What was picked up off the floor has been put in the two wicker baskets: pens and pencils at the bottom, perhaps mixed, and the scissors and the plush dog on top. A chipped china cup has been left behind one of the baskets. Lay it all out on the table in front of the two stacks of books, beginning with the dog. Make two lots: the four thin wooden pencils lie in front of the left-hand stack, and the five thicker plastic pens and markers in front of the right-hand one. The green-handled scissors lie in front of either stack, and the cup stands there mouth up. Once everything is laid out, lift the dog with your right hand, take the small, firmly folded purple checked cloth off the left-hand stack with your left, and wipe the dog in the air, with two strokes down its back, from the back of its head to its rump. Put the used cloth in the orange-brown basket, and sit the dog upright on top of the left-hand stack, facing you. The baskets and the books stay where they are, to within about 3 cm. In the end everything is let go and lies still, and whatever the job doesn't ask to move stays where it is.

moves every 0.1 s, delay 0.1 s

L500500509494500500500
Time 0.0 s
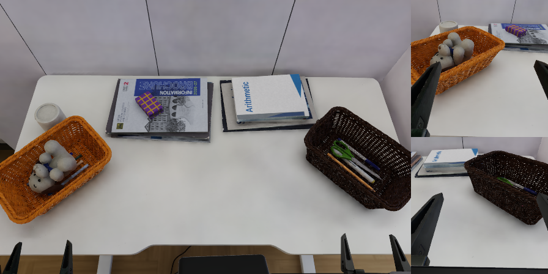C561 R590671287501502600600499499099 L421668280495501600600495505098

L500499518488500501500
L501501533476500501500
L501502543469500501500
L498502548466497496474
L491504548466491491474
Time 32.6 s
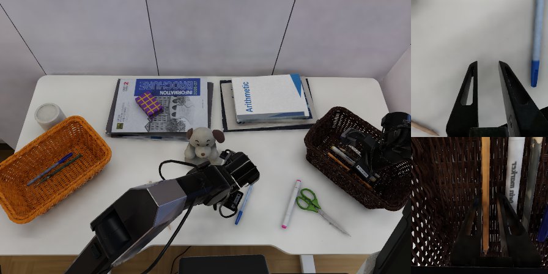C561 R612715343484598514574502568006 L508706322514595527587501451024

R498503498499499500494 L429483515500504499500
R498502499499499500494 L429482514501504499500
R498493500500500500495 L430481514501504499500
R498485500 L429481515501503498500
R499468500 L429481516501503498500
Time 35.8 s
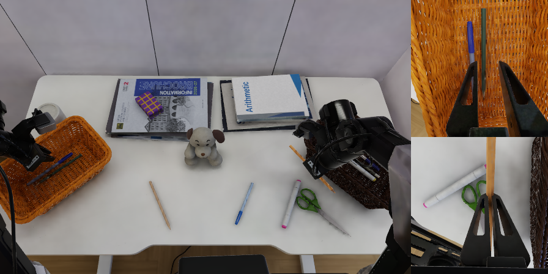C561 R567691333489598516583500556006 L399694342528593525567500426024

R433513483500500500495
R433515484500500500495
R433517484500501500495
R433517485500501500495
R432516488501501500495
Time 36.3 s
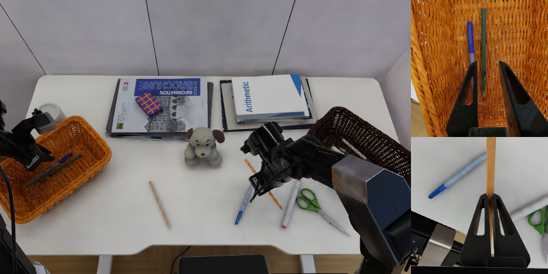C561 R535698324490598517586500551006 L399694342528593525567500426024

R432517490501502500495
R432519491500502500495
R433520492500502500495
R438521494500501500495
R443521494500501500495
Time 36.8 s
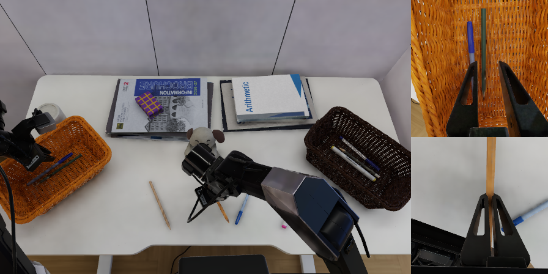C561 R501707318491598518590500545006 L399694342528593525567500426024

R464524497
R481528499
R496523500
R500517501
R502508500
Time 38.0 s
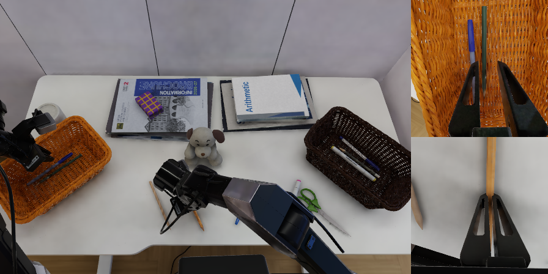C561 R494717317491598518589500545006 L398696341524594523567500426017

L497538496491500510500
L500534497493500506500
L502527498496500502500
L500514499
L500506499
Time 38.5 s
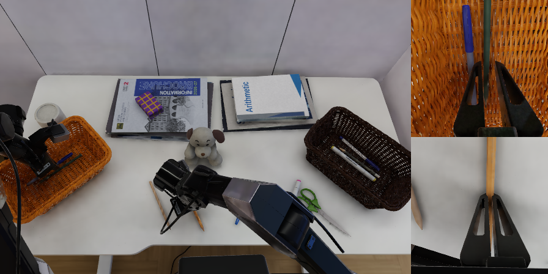C561 R494718317491598518589500545006 L398709340516598514567499426016

hold
hold
hold
R500500500500501500514 L500508500
R500499500500501500511 L500515499
R500488500500500500507 L501518498
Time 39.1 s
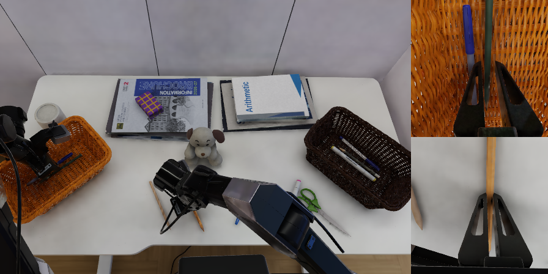C561 R494717317492598518590499544016 L397712340516598514567500426016

R501478500 L501517498
R512472504502499502507 L500510499500500500484
R524471507504497503507 L500505499500500500484
R547478510504497502505 L500502499500500500494
R561485512505496502500 L500501499500500500494
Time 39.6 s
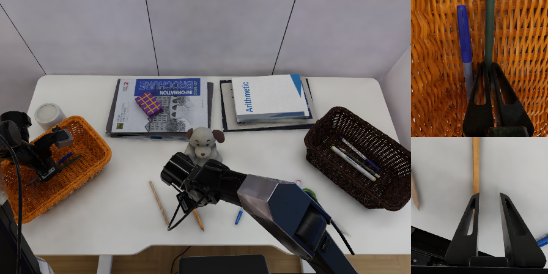C561 R502707320488597522587500548023 L398715340516598515567500426006

R570487513504497501500 L500489499499500500494
R571486513503497501500 L500476500
R570483514503498501500 L499455502
R569482514503498501500 L499440504
R568480515502498501500 L499446504503500501494
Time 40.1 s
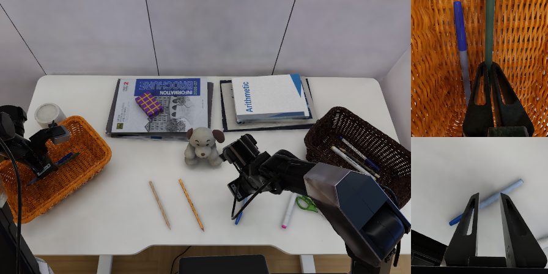C561 R535701328485595526582497557023 L398702339517598511567497426006

R568480516502499501500 L499460504503500501494
R568481516502499501500 L500480502
R568481515502499500500 L500492501
R569483515502499500500 L500497500
R569483517502499501500 L500498500
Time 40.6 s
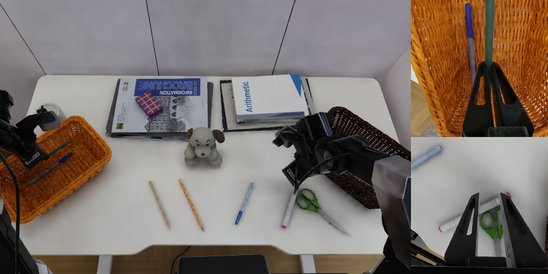C561 R569691337482594528576496564023 L398693340516598514567499426006

R570486518502499501500 L500498500
R570489519502499501500 L500498500
R571497518501499501500
R571500518501499501500
R567505516500499501500
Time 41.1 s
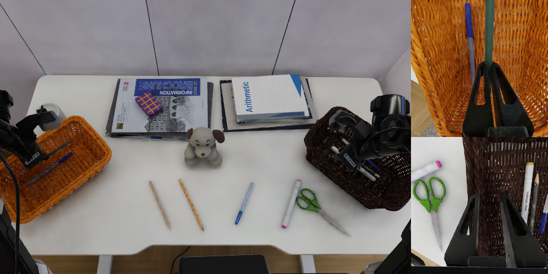C561 R601688346479593529571494570023 L398692340516598513567499426006

R562509515500498502500
R545509511
R532507508500500501500
R515503504
R506499502
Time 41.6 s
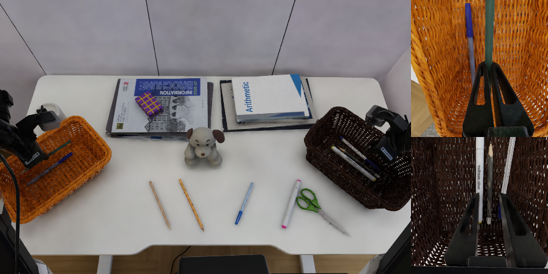C561 R617692351477593528570496572023 L398692340516598514567499426006

hold
hold
hold
L510498496500496500494
L520496493500492500494
L541493487501487499494
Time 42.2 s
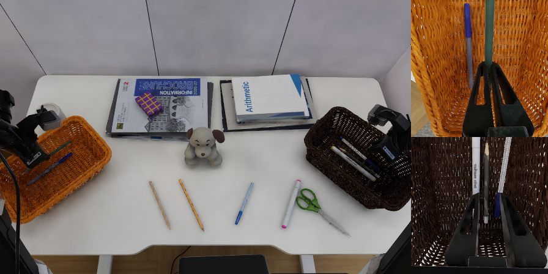C561 R618691351476593528570496572023 L401692339515598514572499431006

L554493482502481499494
L565498477502478500494
L568503475501477500494
L570510474500477500494
L570514475500476500494
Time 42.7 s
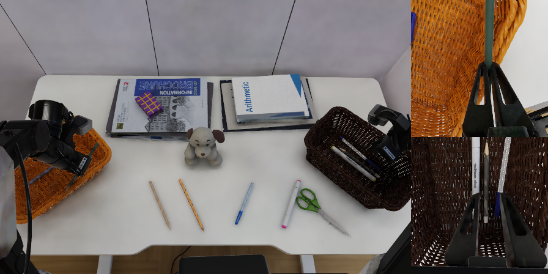C561 R618691351476593529570496572023 L430692331507598521596499471006

L570519475500476500494
L569522476499477500494
L567525476499477501494
L566528477498476501494
L562530478498477501494
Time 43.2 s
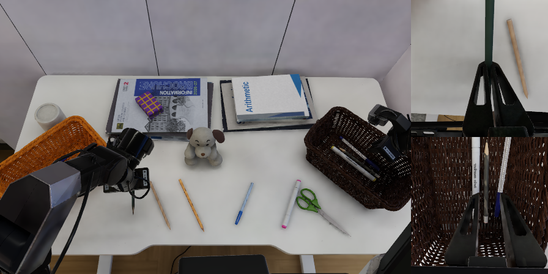C561 R618691351476593529570496572023 L462702321496598521597499523006

L558531481499478501494
L538533486499487501494
L521534492499495501494
L506526498499497501494
L501519499
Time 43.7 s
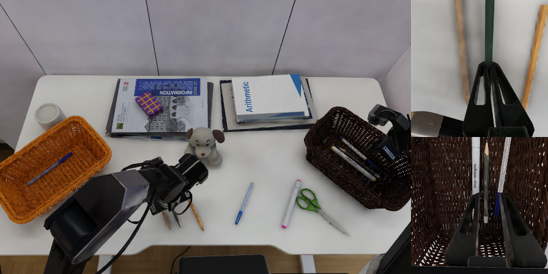C561 R618691351476593529570496572023 L479715317491598518590500544006

L500511499
L499505499
L500502499
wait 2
R501510499498501496491
R502519498497501492491
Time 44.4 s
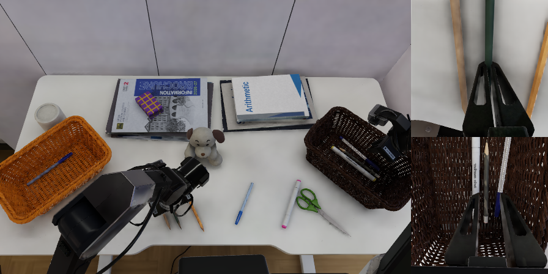C561 R619693351481594528570493571018 L479718317491598518590500544006

R501534496495501489494
R499543495494501488500
R497539496495500493500
R497531497497499498500
R499517499
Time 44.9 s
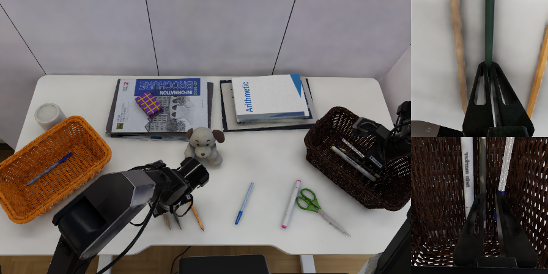C561 R620707350493597524570487571014 L479718317491598518590500544006

R498507499
R499502500
hold
hold
hold
hold
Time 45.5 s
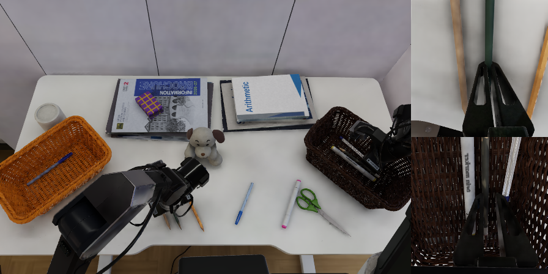C561 R620709350493597523570488571014 L479718317491598518590500544006

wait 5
R500507500 L500500500500500500514
R500513501 L500499500500500500511
R500516500 L499488500500500500508
R500516500 L499477501
R500510500499500500485 L486467506501507499524
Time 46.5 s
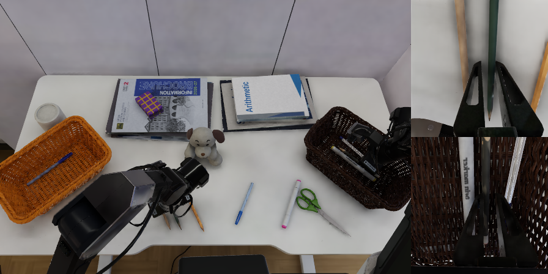C561 R620714350494597524569487571014 L478716316489598516590503544016

R501505500499500500485 L474462511503514499524
R501502500500500500494 L452464516503518499514
R500502500500500500494 L441468518503522500500
R500493499500500500494 L434472520504522499500
R499484498 L434474520505522498500
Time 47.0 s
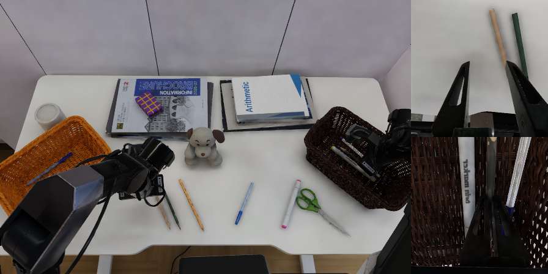C561 R620714350494597523569487571006 L458700322497597524600502504039

R498467497499500500494 L432476520505521498500
R499451500500500500494 L431477521505520498500
R500445503501500501494 L430481522506520498500
R500448504500500502494 L429484522506520498500
R501461503 L428492523506519499500
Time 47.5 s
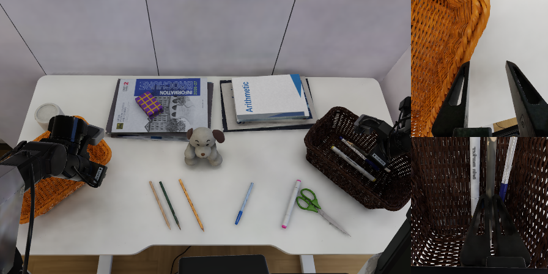C561 R619693349492598520569492572007 L423690332514594531589501455039

R502473503 L428499524505520499500
R501487501 L434508521503518498500
R501495501 L439511520504515498500
L456510514503511498500
L469508510502506499500
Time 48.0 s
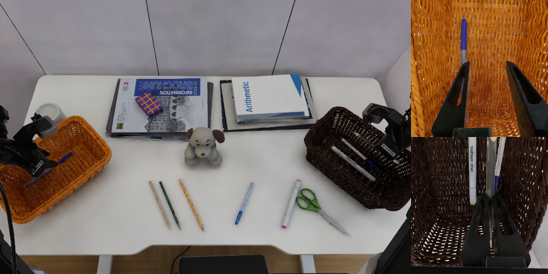C561 R619689349492598520569491572007 L397694339525592531573504431039

L486503505501503499500
L494500502
L498499500
L498498500
L499498499
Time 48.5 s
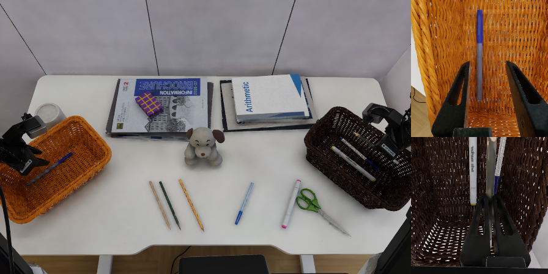C561 R619689349491598520569491572007 L394695340526591531570504429039

L499498499
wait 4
R489499498499501501494
R478498495
R458498491500502501494
R443496489501503500494
R432498485500501500494
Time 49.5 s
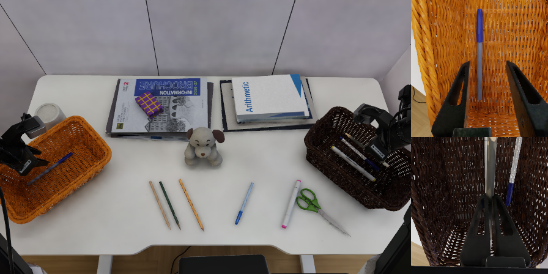C561 R606688346491598520574493567007 L394695340526591531570504429039

R429500485500501500494
R429505484500501501494
R429507484500501501494
R430510483499501500494
R429511484499501500494
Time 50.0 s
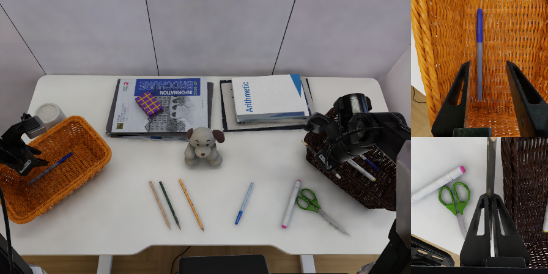C561 R574690338491598520580495560006 L394695340526591531570504429039

R430514484499501500494
R430516484499501500494
R431518483499501500494
R431519483499501500494
R431518485499501500494
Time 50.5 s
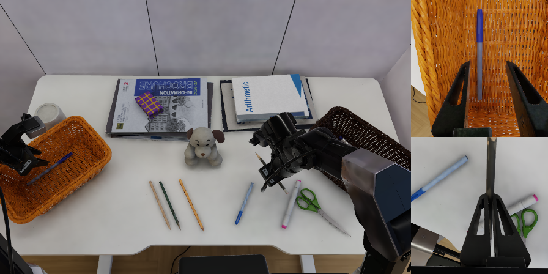C561 R542697330492598519584497553006 L394695340526591531570504429039

R429516486499501500494
R429516486499501501494
R430516485500501501494
R431516486500502500494
R430515486500502500494
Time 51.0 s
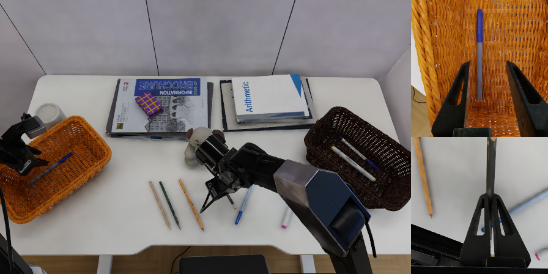C561 R509704323491598519588499547007 L394695340526591531570504429039

R434516487500502501494
R440517488500502501494
R461522492
R479527496
R494523498
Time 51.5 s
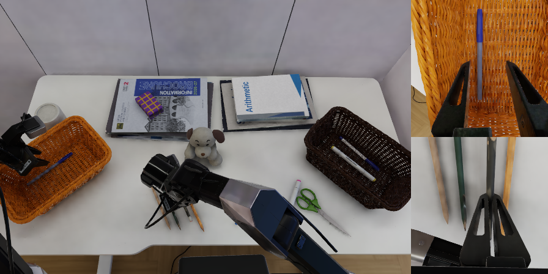C561 R487713318491598519590500544007 L394695340526591531570504429039

R499516499
R500509499
R500504499
hold
hold
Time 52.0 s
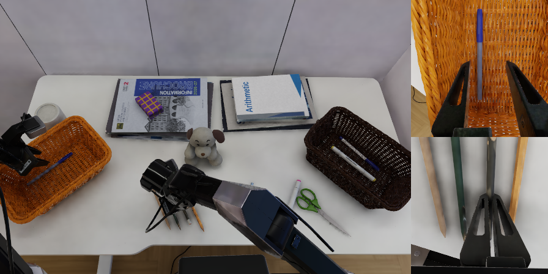C561 R487717318491598519590500544007 L394695340526591531570504429039

R499500499500500500514 L499510499500500501496
R500500499500500500511 L498519499501501502500
R500489499500500500508 L497534497502501502500
R500478499 L496544496502501502500
R512472503501499501516 L497541495
R525471507502498502516 L499532497
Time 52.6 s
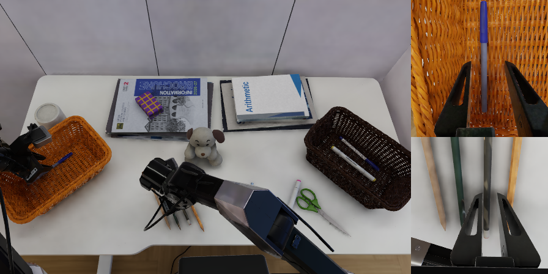C561 R487712317491598519590500545024 L393708340525591534569508428036

R548477512501497501508 L499521500
R563484516501497501500 L499517500
R572487516501498500500 L499511500499500500487
R572486515501497500500 L499507500499500500487
R570483515501497501500 L499503500500500501469
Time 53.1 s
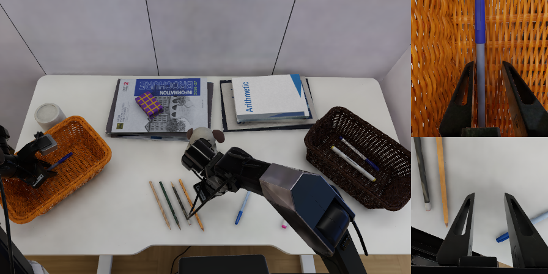C561 R515703325489597520585499552032 L393714340525591534569508428025

R570482515501498501500 L499503500500500501475
R570482516502498502500 L500503500500500501488
R569481516503498502500 L500502500500500500492
R570481515502499502500 L500489499499500500492
R569481515502498502500 L501477498499500500492
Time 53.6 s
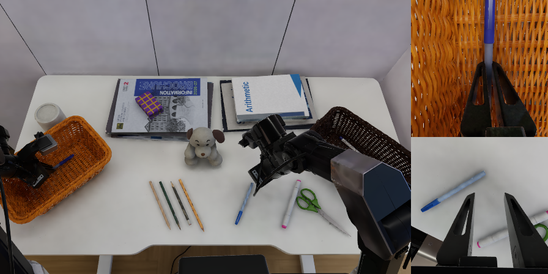C561 R546695334484596523580499560032 L393714339525591533569507428009

R570483515502499501500 L501456499
R570485515502499501500 L501440502501500499492
R571488515502498502500 L500447504
R572490516503499502500 L499461504501500500492
R572496516503499502500 L500480502
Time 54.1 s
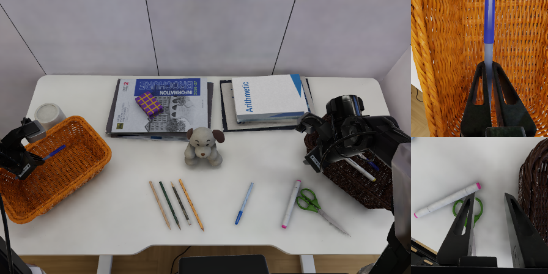C561 R582688343479595525574498567032 L393693339526592531569505428009

R572501516502499503500 L500492502
R568506514501499503500 L501497501
R564509513501499502500 L501498500
R547509510 L501498500
R533507507501501502500 L501498501
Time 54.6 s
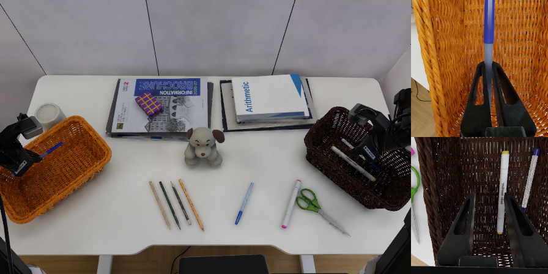C561 R609691350476594526572499570032 L393692339526591531569505428009

R515503503
R506500501
hold
hold
hold
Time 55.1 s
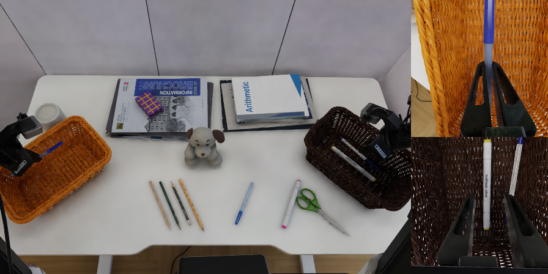C561 R612691351474593526572500570032 L393692339526591531569505428009

L510500498499499500492
L521499495
L541498491498499500492
L554497489497498501492
L565498487498498501492
L569498486498498501492
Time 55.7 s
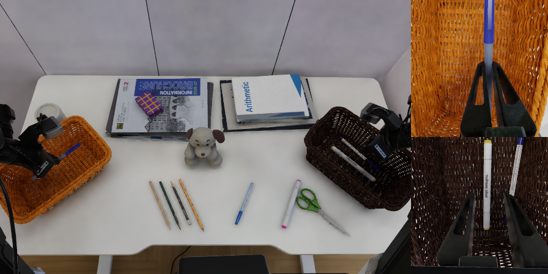C561 R612691351474593527572500570032 L412691337525592529575501433009

L570499484498499501492
L570499485499499501492
L570500484500499501492
L570501484500499500492
L570502484500499500492
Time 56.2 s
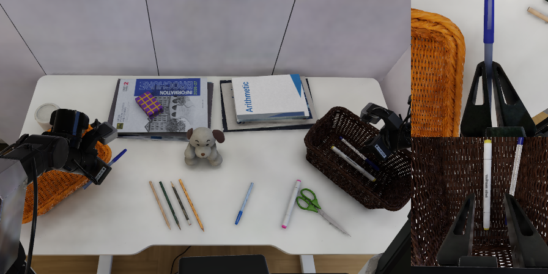C561 R612691351474593527572500570032 L446691331522593528580499440009

L569502484500498500492
L570503485501498500492
L570504486501499500492
L570506486501499500492
L570507486501498500492
